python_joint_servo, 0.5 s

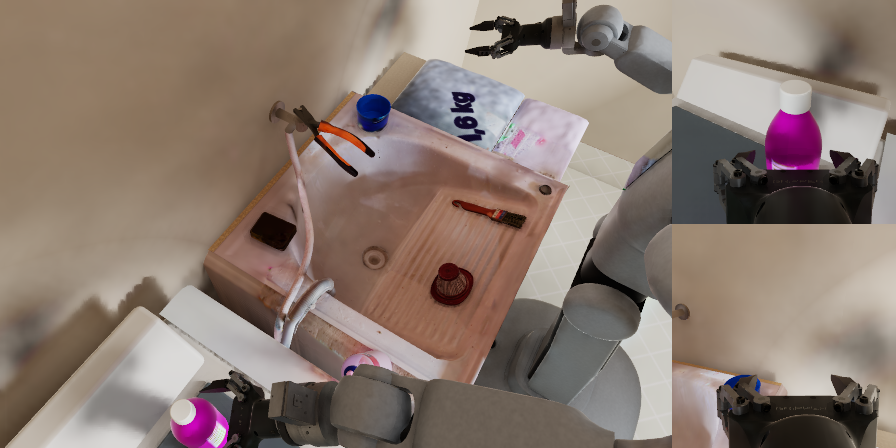R joints -80 42 48 120 47 -35 -10, 539 -328 227, 92 28 -28, 30 -95 3, 88. L joints 46 25 20 -95 -122 6 -15, 497 734 245, 74 42 -53, 50 -87 0, 90. Camera 248 739 1001, 29 -46 -84, -84 -54 0
right.servo_j([-1.400, 0.741, 0.832, 2.093, 0.821, -0.613, -0.171])
right.gripper.move(0.088)
left.servo_j([0.800, 0.436, 0.344, -1.653, -2.130, 0.100, -0.261])
left.gripper.move(0.090)

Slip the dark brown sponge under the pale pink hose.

right.servo_j([-1.383, 0.692, 0.679, 2.108, 0.726, -0.493, -0.128])
left.servo_j([0.741, 0.563, 0.464, -1.818, -2.171, 0.015, -0.259])
left.gripper.move(0.092)
